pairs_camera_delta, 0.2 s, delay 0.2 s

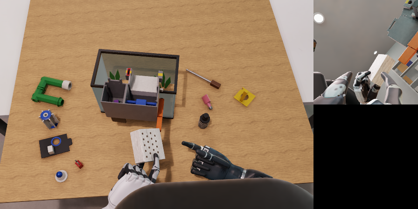R 89 113 763, -68 -36 -64, -58 -28 77, 47, tips 11 87 175, 12 149 182, -3 97 122, -22 100 124, -41 101 123. L -19 131 724, 22 -77 60, 72 -29 -63, 33, tips -10 94 175, -10 144 186, 4 98 123, 23 100 124, 41 103 123. Camera 886, 0 -45 -89

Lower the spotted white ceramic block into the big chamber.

R: position x=-31 y=+7 z=+3 rotation rx=-17.2 ry=-5.5 rz=+0.6 grip=+3 thumb thumb_x=+0 thumb_y=+0 thumb_z=+0 index index_x=+0 index_y=-1 index_z=+0 little little_x=+0 little_y=+0 little_z=+0 | L: position x=+6 y=-6 z=+18 rotation rx=+2.2 ry=-3.4 rz=-3.5 grip=-33 index index_x=+0 index_y=+0 index_z=+0 little little_x=+0 little_y=+0 little_z=+0
